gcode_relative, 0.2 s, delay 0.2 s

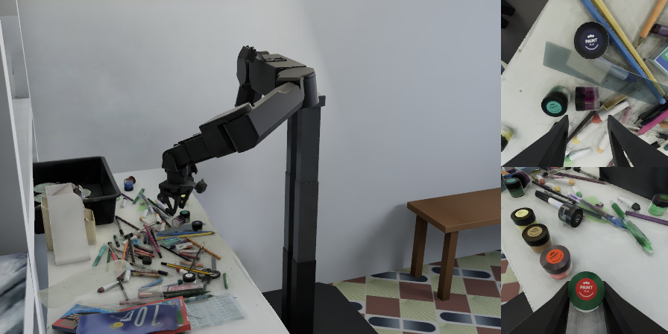R 461 -110 24, 56 67 -48, 77 -64 0, 33. L 518 209 65, 1 -2 -100, 73 68 0, 41. Base. Camera 839 1851 806, -30 -89 -34, -95 32 0

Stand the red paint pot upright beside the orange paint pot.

T1 G91 G1 X0.2 Y0.1 Z0.7 A0.0 B0.0 C0.0 S21.5
T2 G91 G1 X1.9 Y1.7 Z-2.3 A0.3 B0.1 C0.3 S42.0
